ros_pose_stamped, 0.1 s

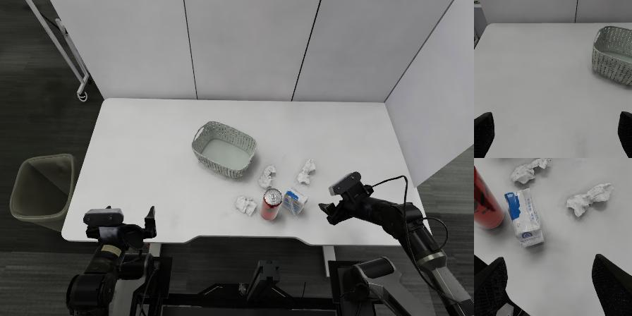R 186 -217 191, 50 34 -80, 63 -78 6, 67. L 113 308 248, 85 2 -53, 3 -100 0, 100. Camera -119 46 931, 50 0 -87, 3 -100 1
right_pose: {position: {x: 0.1856, y: -0.2174, z: 0.1908}, orientation: {x: -0.892, y: -0.324, z: -0.307, w: 0.079}}
right_gripper: {position: 0.0668}
left_pose: {position: {x: 0.1127, y: 0.3077, z: 0.2483}, orientation: {x: -0.875, y: -0.011, z: -0.484, w: 0.006}}
left_gripper: {position: 0.0998}

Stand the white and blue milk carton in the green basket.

right_pose: {position: {x: 0.2076, y: -0.1754, z: 0.1593}, orientation: {x: -0.870, y: -0.412, z: -0.250, w: 0.108}}
right_gripper: {position: 0.0655}
